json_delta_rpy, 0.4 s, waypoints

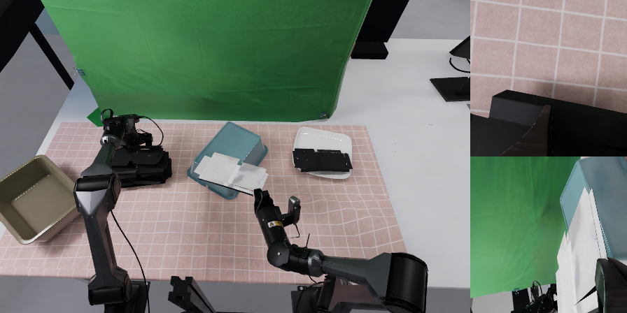R 270 -103 201, 93 24 -29, -28 -9 -96, 0. L 538 360 67, 33 2 -94, 11 -99 2, 79. Camera -101 -39 941, 56 1 -83, 2 -100 0

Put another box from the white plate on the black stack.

{"right": {"position": {"x": -0.1, "y": 0.1, "z": -0.1}}, "left": {"position": {"x": -13.0, "y": -5.8, "z": 46.8}, "rotation": {"roll": -2.3, "pitch": -1.4, "yaw": 1.0}, "grip": 0.80}}
